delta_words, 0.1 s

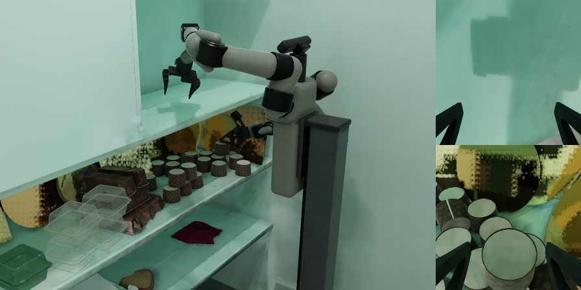R 34 725 2082, -85 36 40, 43 0 91, 74. L -150 428 1734, -25 96 15, 96 22 20, 89. Camera 858, 0 34 94, 100 0 0

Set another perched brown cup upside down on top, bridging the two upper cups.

R left 3 away 1 tipaway 0 open 1
